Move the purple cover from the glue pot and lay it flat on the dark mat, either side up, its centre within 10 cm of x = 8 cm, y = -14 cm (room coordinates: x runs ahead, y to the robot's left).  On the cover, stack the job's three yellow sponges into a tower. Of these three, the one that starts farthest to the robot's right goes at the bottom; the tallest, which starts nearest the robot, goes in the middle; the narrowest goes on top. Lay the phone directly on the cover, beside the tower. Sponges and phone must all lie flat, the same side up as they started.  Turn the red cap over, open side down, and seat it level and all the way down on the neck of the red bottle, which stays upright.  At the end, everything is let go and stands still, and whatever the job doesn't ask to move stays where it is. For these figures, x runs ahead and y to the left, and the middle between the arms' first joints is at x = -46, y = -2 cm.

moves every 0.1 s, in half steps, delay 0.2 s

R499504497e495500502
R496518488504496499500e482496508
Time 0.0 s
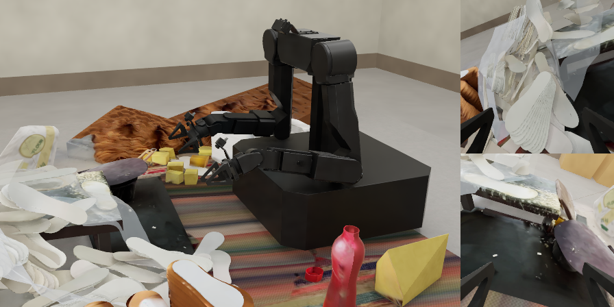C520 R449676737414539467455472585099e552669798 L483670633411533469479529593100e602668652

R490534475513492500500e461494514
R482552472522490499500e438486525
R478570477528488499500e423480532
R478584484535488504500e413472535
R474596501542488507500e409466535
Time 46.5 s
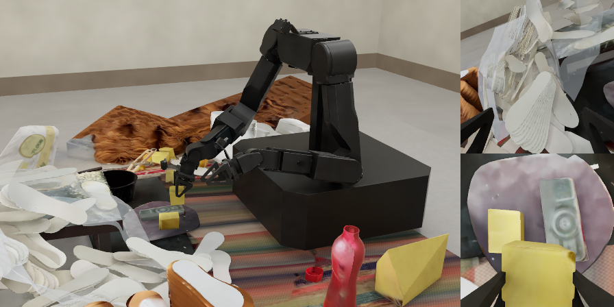C520 R451718712460591492481500598056e506657779 L483670633411533469479529593100e602668652

R489540471502502494490
R497544497502504494490
R502528507
R505514504
R506500489
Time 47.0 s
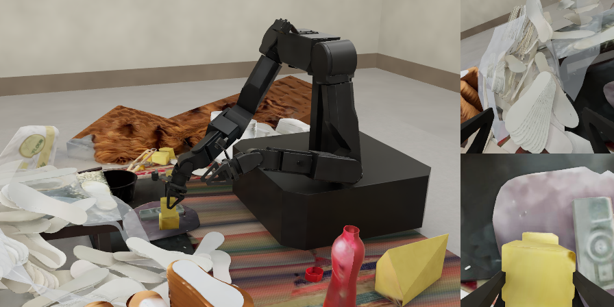C520 R445725700460592493480499598056e502655762 L483670633411533469479529593100e602668652

R506500489
R505500491
R504500495
hold
hold
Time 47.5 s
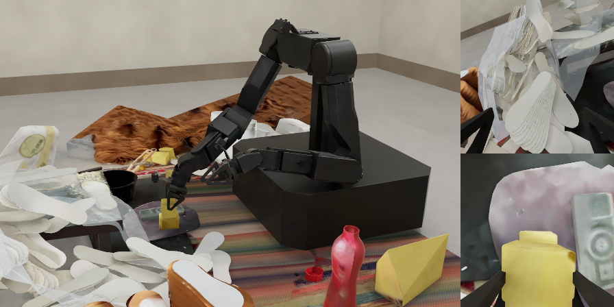C520 R446724699461592492481500598056e502655762 L483670633411533469479529593100e602668652

R503502499500500500540
R501502498500500500540
R503502499500500500534
R502502501500500500514
hold
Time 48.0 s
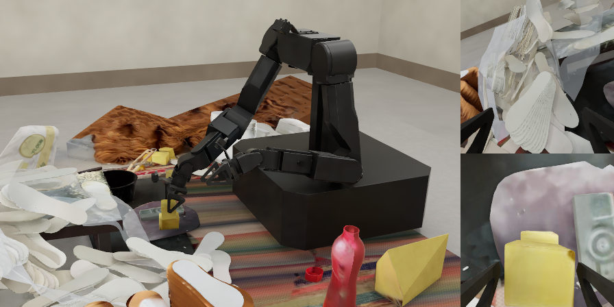C520 R446724698461592492480500598090e502655761 L483670633411533469479529593100e602668652

hold
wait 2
R504486506
R509472510
R523432508
R534408523
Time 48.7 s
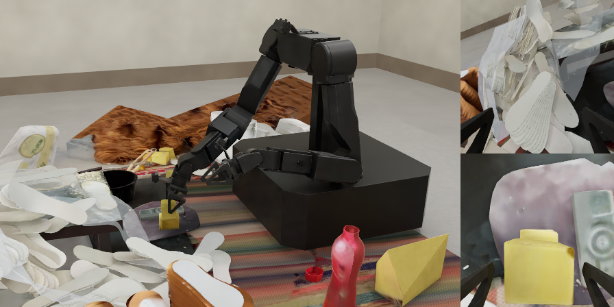C520 R447723698462592492482501598098e502655763 L483670633411533469479529593100e602668652

R520430569498504506500
R503460610496512505500
R496492654501520503500
R490500666503524503500
R491498656502522501500
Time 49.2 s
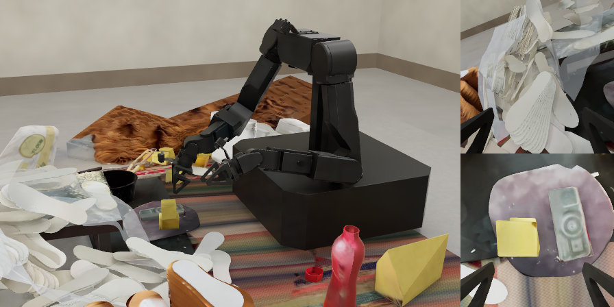C520 R451709713461592494489502599098e503656778 L483670633411533469479529593100e602668652

R491496645499522502500
R489500651499524502496
R494508655500524500500
R491512656504524501490
R491516656504526501493
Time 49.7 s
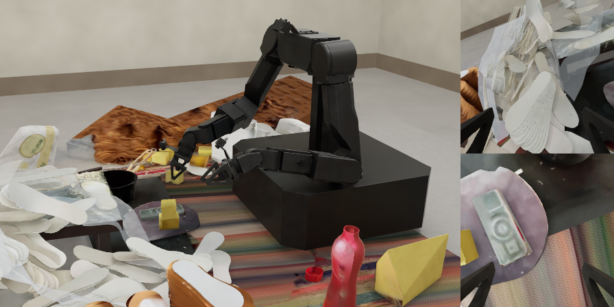C520 R448711750461592503510502599096e512655803 L483670633411533469479529593100e602668652

R490522654502526501488
R494530661504528499491
R495536668507528498486
R496538666506528496491
R497544645506522496492
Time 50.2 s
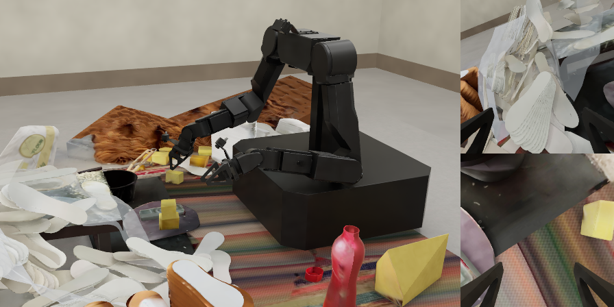C520 R445716784461592509531504595077e522652818 L483670633411533469479529593100e602668652

R498550625507514498500
R507548587506508496500
R513542566506506494500
R507520541
R504504525
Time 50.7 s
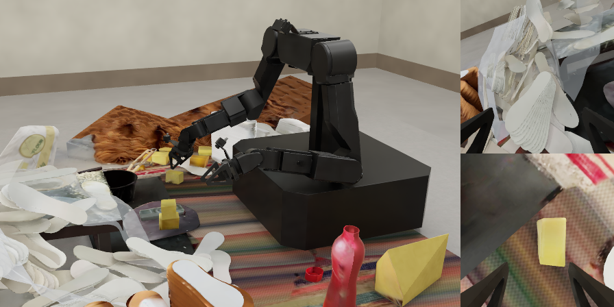C520 R443726808463592515542502591067e525650823 L483670633411533469479529593100e602668652

R498496512
R496494511
R498496512
R498496512
R498496512
R499496510
R500498506
hold
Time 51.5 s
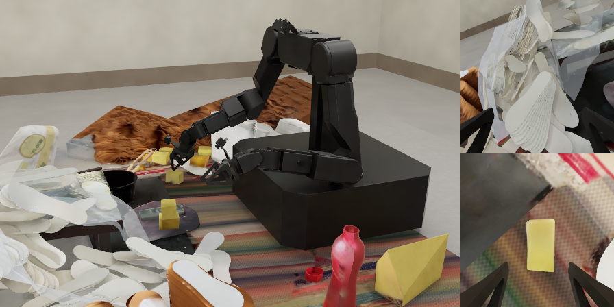C520 R444728812464592517543500590067e525650823 L483670633411533469479529593100e602668652

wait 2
R495510502
R492520504
R487538506
R479550499
R483554494
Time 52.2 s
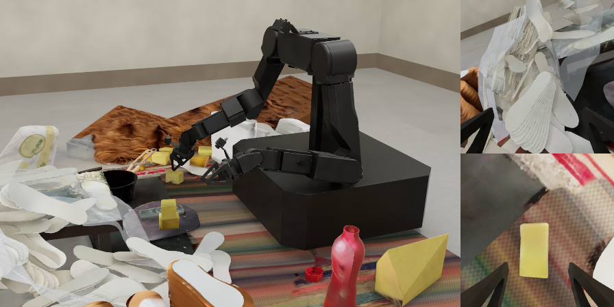C520 R443730815464592518543499590067e524650823 L483670633411533469479529593100e602668652

R496556486496500494500
R503544486
R500530489
R498518482
R501512475
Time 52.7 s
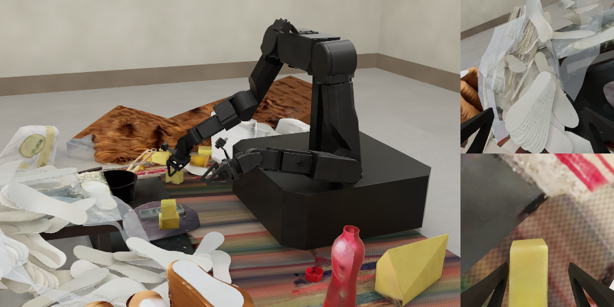C520 R439739819464592518543500590067e518650818 L483670633411533469479529593100e602668652

R499510472
R499508472
R501508473
R499508472
R498506476
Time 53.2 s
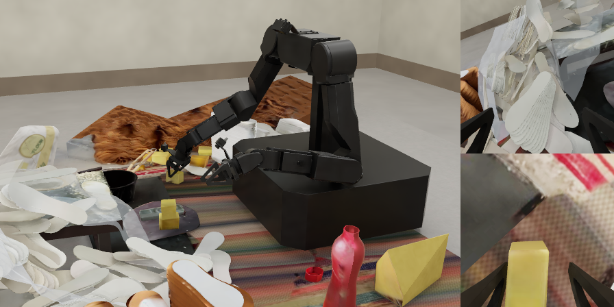C520 R439740819465592518544499590067e517650817 L483670633411533469479529593100e602668652

R498500489
hold
hold
hold
R499500502502500501460
R499500502502500501460
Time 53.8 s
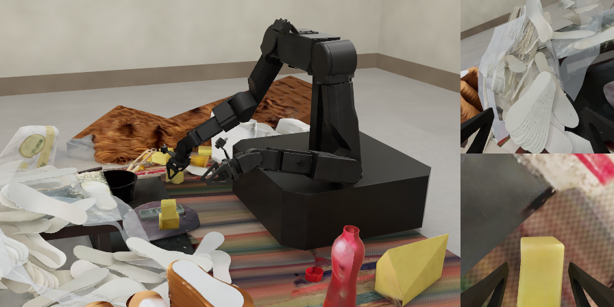C520 R439741816465592516543500590067e516651816 L483670633411533469479529593100e602668652

R500500500500500500465
R501500498500500500486
R500500500500500500487
R502500501500500500487
hold
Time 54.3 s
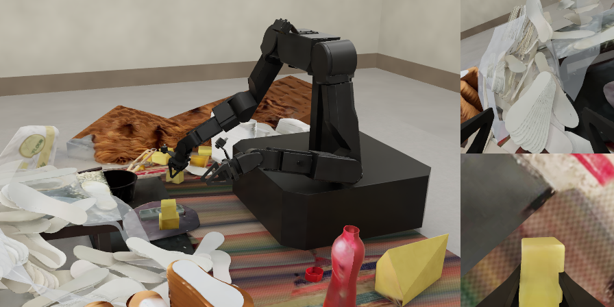C520 R439741816465592517543500590032e517651816 L483670633411533469479529593100e602668652

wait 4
R502488494
R505480491
R514456473
R523436466500496500490
R513416433500484506490
R505404408501478509490
R507412379498472506490
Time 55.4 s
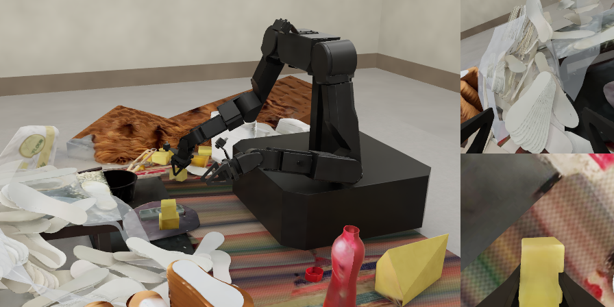C520 R444733809467593516543500590032e522652818 L483670633411533469479529593100e602668652

R513422369499468504490
R513428375501470504490
R511430372499470504490
R505436366498468506490
R504442359498468506490
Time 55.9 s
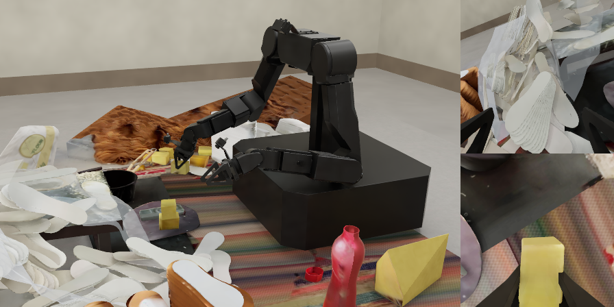C520 R449716781464593510524499597031e522652819 L483670633411533469479529593100e602668652

R513466350495466502490
R516480342495462502490
R519492352497464501490
R517496357498466499490
R513502379500478500490
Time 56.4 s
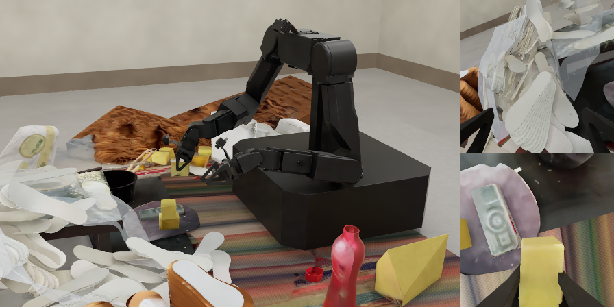C520 R452706748460592498496500600031e513653808 L483670633411533469479529593100e602668652

R510506402502488501490
R508510435
R503508456
R495506483
R493504495
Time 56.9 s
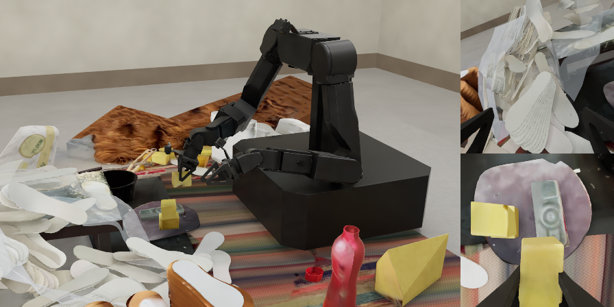C520 R456706721461592490480502598031e507656792 L483670633411533469479529593100e602668652

R493504502
R493502502
R495502502
R494500500
R496500501
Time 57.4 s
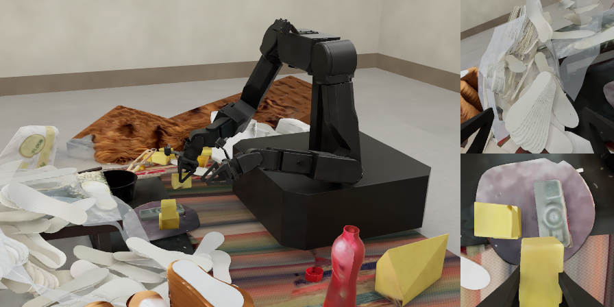C520 R456706720462592491480501598031e507656790 L483670633411533469479529593100e602668652

hold
hold
hold
R493502483
R484504467
R468506434
